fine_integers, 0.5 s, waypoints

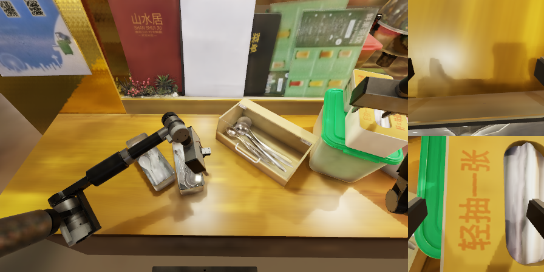R 582 -501 328, 45 -30 -84, -41 -90 10, 70. L 574 0 43, 5 -35 -93, -99 -17 1, 81. Base. Head 0 50. Camera 146 -1 734, 64 0 -77, 0 -100 0
58162,-50127,32817,27704,-5616,7649,6969,57413,-11,4300,21950,-18514,3934,8126,0,0,0,1,8683

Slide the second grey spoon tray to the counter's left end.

57403,-49844,35275,27778,-5494,7483,6992,57267,3009,4221,21338,-19177,3858,8200,0,0,9,0,8648
